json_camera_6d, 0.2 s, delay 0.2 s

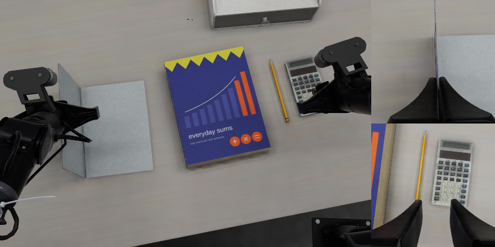R 265 -62 779, -13 -13 98, 95 -32 9, 27. L -237 -26 785, -2 -23 97, 99 -12 0, 3. Camera 892, 0 -25 -97
{"right": {"position": [0.265, -0.062, 0.779], "rotation": [-0.298, -0.939, -0.170, 0.945, -0.316, 0.085], "gripper": 0.027}, "left": {"position": [-0.237, -0.026, 0.785], "rotation": [-0.122, -0.965, -0.234, 0.992, -0.124, -0.004], "gripper": 0.003}}

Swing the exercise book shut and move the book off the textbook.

{"right": {"position": [0.265, -0.062, 0.779], "rotation": [-0.297, -0.940, -0.168, 0.946, -0.314, 0.085], "gripper": 0.028}, "left": {"position": [-0.189, -0.027, 0.803], "rotation": [0.057, -0.983, -0.175, 0.911, -0.021, 0.412], "gripper": 0.000}}
